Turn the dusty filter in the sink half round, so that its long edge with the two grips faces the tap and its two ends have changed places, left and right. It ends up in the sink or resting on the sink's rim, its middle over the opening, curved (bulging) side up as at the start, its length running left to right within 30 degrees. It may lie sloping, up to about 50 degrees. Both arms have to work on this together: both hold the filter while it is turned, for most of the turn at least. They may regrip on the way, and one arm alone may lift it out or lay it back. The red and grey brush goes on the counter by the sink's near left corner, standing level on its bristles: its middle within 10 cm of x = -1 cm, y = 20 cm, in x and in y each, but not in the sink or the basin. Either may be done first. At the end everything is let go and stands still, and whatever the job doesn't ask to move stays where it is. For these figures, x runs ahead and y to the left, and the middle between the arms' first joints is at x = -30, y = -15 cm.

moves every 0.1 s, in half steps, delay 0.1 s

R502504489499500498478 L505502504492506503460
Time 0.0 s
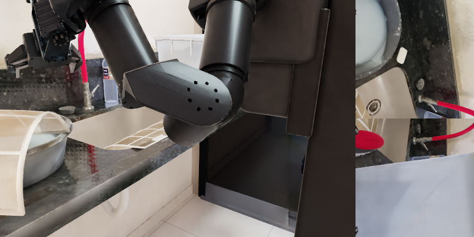C518 R551554557408525530531501595107e655516477 L424526417455557568583498556107e507531356

R506510478496498495478 L508506507488512507460
R507512472495498496483e529458519 L513510510483516508465
R507512470494498495500e535450531 L514514509482518506485
R508518464494496492500 L516512511480518507500
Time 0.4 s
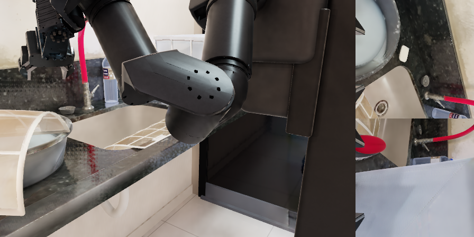C518 R552556553408528529531503595085e658511478 L425527419458562567588508547065e508528352

R505512476496498495500 L509510506486510505500
R502508479496498498500e523466531 L512510509486514505500
R498508474495498496500e528460541 L513512510485518506500
R501514464495494494500 L513514510482518506500
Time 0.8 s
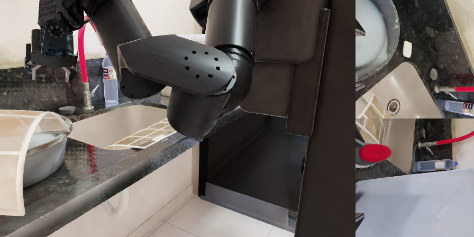C518 R552557550409530528531504595085e661506482 L426528420461566564591516539065e508523349

R498510467496494495500 L514516509482520506500e501460474
R493506470498494497500e512480523 L517514512482524509500e501460474
R491504474e511480529 L513514508483518508500
R489504471496494498500 L512516509485520506500
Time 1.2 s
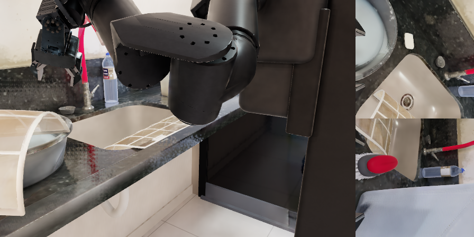C518 R551559544409533524527505596085e664501486 L429531423466572561594526522065e508516344

R487502470496492498500 L514516512483524508500
R488500477499494498500 L512516509486520505500
R486500478500494500500 L514516509485522504500
R485500476500494500500 L516518511482524506500
